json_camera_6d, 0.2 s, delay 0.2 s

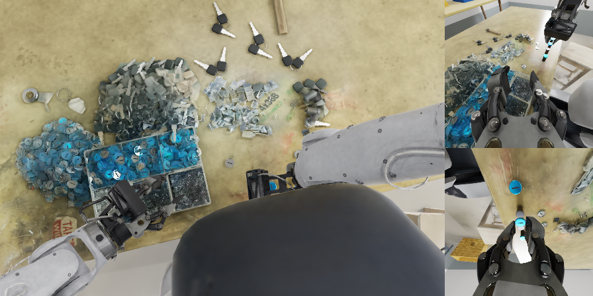R 168 67 849, 0 17 99, -11 -98 17, 19. L -101 82 781, 75 -56 35, 63 76 -13, 38. Camera 920, 0 -17 -99
{"right": {"position": [0.168, 0.067, 0.849], "rotation": [-0.994, 0.112, -0.016, -0.113, -0.979, 0.170], "gripper": 0.019}, "left": {"position": [-0.101, 0.082, 0.781], "rotation": [0.193, -0.323, -0.927, 0.631, 0.764, -0.135], "gripper": 0.038}}

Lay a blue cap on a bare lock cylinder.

{"right": {"position": [0.167, 0.069, 0.858], "rotation": [-0.993, 0.119, -0.017, -0.120, -0.978, 0.171], "gripper": 0.000}, "left": {"position": [-0.101, 0.082, 0.781], "rotation": [0.193, -0.323, -0.927, 0.631, 0.764, -0.135], "gripper": 0.038}}
